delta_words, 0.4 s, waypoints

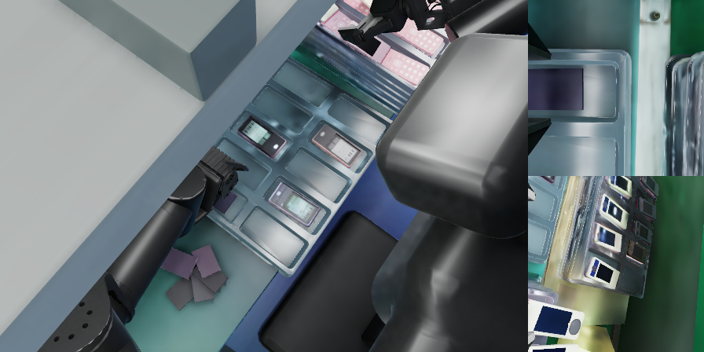R 159 720 565, -75 58 33, 39 -2 92, 107. L -100 896 246, -2 100 3, 58 -1 82, 57. Camera 944, 0 95 30, 100 0 0

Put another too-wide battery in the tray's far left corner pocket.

L left 16 up 19 near 84 tipaway 4 ccw 6 tipleft 4
